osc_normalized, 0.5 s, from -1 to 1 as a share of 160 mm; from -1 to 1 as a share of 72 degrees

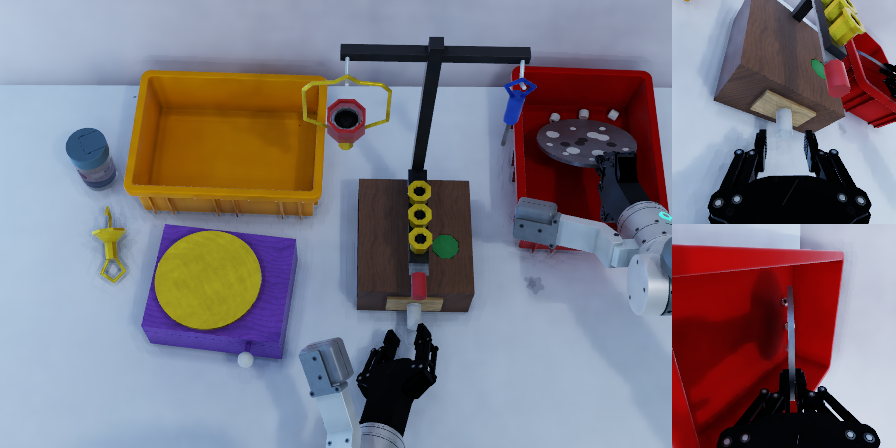R 670 -218 81, 84 4 -54, 54 3 84, 5. L 450 22 46, 90 -24 -35, 0 -82 57, 35. Camera 97 94 1056, 44 1 -90, 3 -100 0

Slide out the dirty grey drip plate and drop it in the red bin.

[0.004, 0.000, 0.005, 0.000, 0.002, 0.000, 0.06, 0.000, 0.000, 0.000, 0.000, 0.000, 0.000, 0.01]
